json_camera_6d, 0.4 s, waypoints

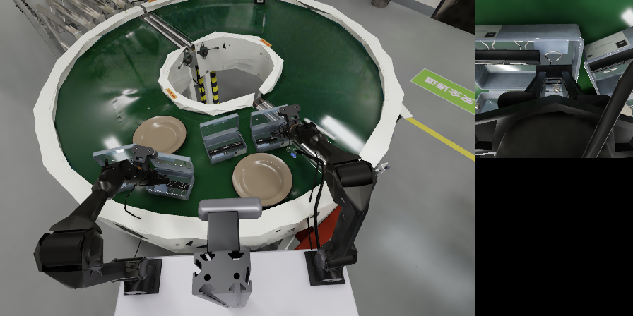R 202 -112 1023, -8 -14 99, -99 15 -6, 20. L -304 75 912, 11 14 98, -98 -17 14, 19. Camera 877, -2 -54 -84
{"right": {"position": [0.202, -0.112, 1.023], "rotation": [0.144, 0.978, 0.152, -0.986, 0.154, -0.058], "gripper": 0.020}, "left": {"position": [-0.304, 0.075, 0.912], "rotation": [-0.183, 0.976, -0.121, -0.977, -0.166, 0.135], "gripper": 0.019}}

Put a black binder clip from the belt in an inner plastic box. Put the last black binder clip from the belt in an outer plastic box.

{"right": {"position": [0.205, -0.102, 1.037], "rotation": [0.143, 0.981, 0.135, -0.987, 0.151, -0.057], "gripper": 0.000}, "left": {"position": [-0.311, 0.085, 0.927], "rotation": [-0.184, 0.975, -0.128, -0.978, -0.168, 0.128], "gripper": 0.000}}
